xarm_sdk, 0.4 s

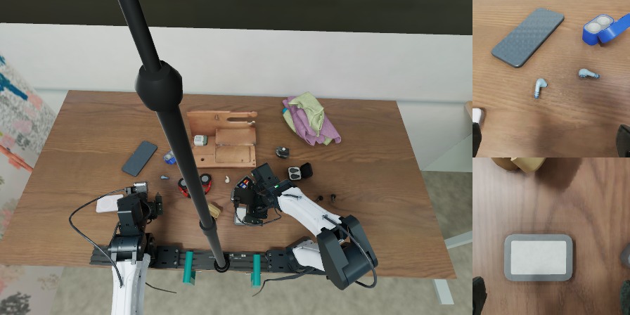R 173 -76 73, 7 45 -89, 100 -7 4, 90. L 185 285 110, 81 18 -55, 15 -98 -9, 91. Camera -152 -36 1001, 49 0 -87, 3 -100 1
right.set_servo_cartesian([173.1, -76.4, 72.7, 177.2, -26.9, 87.1])
right.set_gripper_position(844)
left.set_servo_cartesian([185.2, 285.1, 109.9, -170.7, -55.8, 1.2])
left.set_gripper_position(850)

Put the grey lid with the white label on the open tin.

right.set_servo_cartesian([160.2, -74.9, 67.3, 180.2, -27.9, 86.8])
right.set_gripper_position(847)
left.set_servo_cartesian([185.3, 285.1, 110.1, -170.6, -55.8, 1.2])
